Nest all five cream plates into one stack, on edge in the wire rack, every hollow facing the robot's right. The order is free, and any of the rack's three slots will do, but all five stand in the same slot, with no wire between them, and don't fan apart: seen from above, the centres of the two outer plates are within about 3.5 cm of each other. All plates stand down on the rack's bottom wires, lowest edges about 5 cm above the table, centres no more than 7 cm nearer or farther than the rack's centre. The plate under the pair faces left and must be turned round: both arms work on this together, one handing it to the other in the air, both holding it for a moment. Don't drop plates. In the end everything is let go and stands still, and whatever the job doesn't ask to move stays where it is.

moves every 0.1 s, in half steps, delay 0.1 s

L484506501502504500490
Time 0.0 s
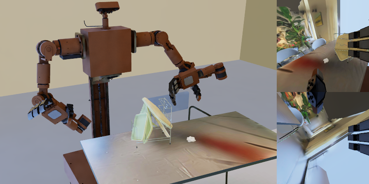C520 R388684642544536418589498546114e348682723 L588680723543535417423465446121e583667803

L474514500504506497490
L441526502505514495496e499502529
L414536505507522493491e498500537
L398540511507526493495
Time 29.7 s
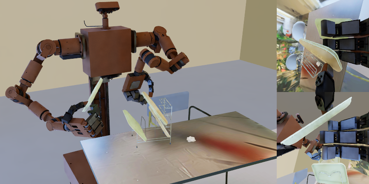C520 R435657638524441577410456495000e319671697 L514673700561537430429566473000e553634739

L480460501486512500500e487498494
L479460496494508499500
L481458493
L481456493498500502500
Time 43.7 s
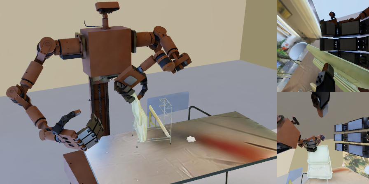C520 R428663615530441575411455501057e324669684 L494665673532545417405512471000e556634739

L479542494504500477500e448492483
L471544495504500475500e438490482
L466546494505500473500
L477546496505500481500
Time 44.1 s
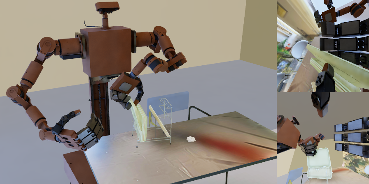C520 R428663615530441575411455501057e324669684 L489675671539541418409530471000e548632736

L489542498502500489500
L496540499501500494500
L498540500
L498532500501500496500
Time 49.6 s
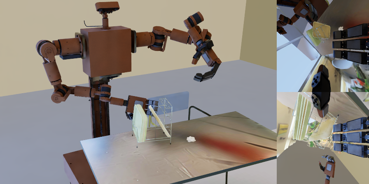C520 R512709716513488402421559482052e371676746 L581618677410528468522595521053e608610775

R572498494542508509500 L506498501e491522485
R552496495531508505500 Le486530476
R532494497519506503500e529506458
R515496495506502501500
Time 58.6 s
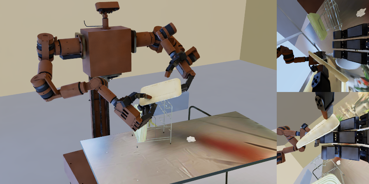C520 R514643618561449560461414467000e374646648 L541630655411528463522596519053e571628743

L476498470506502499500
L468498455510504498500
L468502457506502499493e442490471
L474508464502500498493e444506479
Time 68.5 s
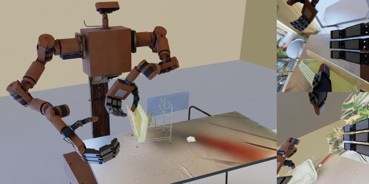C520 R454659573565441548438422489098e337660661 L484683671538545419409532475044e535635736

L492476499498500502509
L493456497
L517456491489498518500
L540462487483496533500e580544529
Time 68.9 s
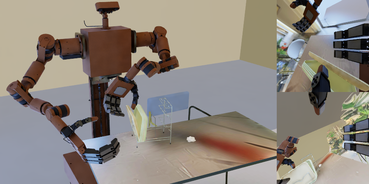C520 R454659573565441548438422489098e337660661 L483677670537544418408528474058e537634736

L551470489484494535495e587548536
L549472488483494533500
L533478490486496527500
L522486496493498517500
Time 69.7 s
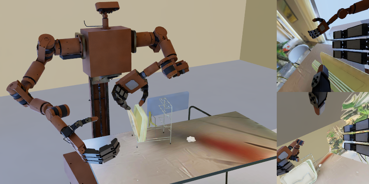C520 R454659573565441548438422489098e337660661 L494669667528542413405497468053e553645745

hold
L496506501
L494512503
L499520504500502502500
L503526506
L518516509
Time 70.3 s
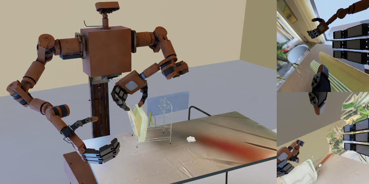C520 R454659573565441548438422489098e337660661 L493672668527541413405496469053e553646746

L532504509
L538500510
L538500510
L536502508
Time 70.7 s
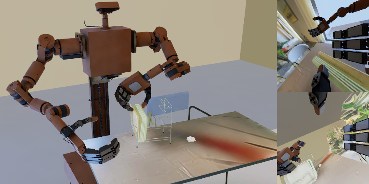C520 R454659573565441548438422489098e337660661 L499673669527542413405496469053e556647748

L532504507
L517508503
L504512501
L500510500
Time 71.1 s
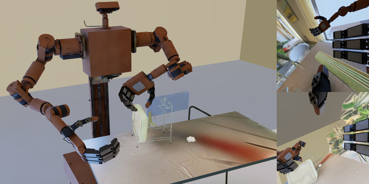C520 R454659573565441548438422489098e337660661 L504674670526541413405496469053e559648749

L500508502
L500504502
hold
hold
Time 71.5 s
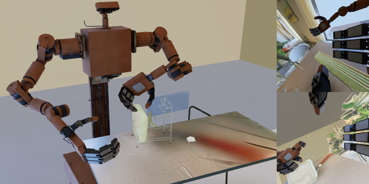C520 R454659573565441548438422489098e337660661 L503674670526541413405495469053e559648749

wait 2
L500492500
L498482500
L496460499
L496444499
L544442519500502500517
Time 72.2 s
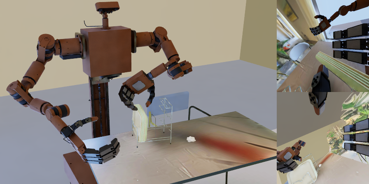C520 R454659573565441548438422489098e337660661 L504671671528543414405497468053e560647749

L594450539500502502517
L616454549500500502519
L616456549500500500514
L610456548500500498518
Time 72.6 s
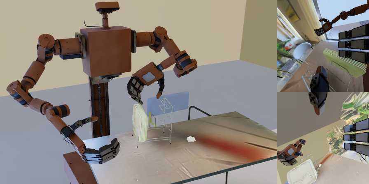C520 R454659573565441548438422489098e337660661 L521660679526543414405496469083e570644751

L605458547498500498513
L575468536498500500509
L549480524
L520490509
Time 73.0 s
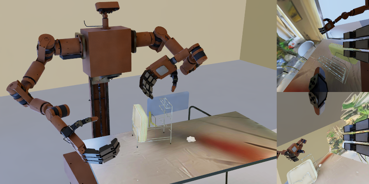C520 R454659573565441548438422489098e337660661 L540653687527543414405497469103e580641756

L506496501
hold
hold
hold
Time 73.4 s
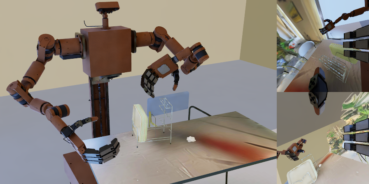C520 R454659573565441548438422489098e337660661 L542652688527543414405496468103e582640757

hold
hold
hold
hold
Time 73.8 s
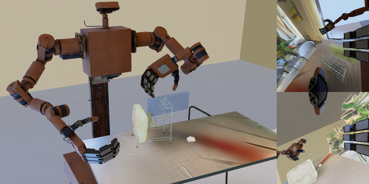C520 R454659573565441548438422489098e337660661 L542652688527542414405496468103e582640757

hold
hold
hold
hold
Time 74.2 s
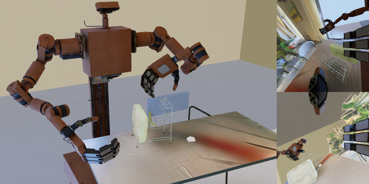C520 R454659573565441548438422489098e337660661 L542652688527542414405496468103e582640757

hold
hold
hold
hold
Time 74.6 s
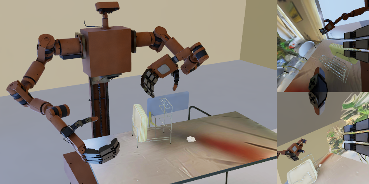C520 R454659573565441548438422489098e337660661 L542652688527542414405496468103e582640757

done
